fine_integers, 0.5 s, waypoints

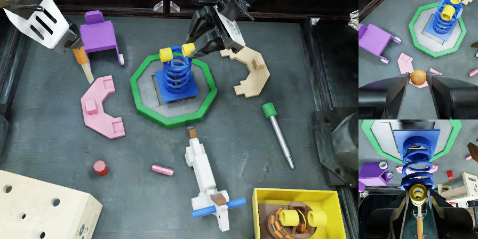R 168 -58 170, -22 66 -72, -96 -28 4, 28. L 100 160 271, 33 -36 -87, -72 -70 2, 19. Camera -261 -11 699, 44 -4 -90, 1 -100 5
16834,-5783,16960,-20542,15644,8636,2773,9997,15977,27112,26258,-11026,6837,1911

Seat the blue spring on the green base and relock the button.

17102,-5260,17361,-20245,15362,8744,0,9993,15976,27136,26251,-10994,6835,0
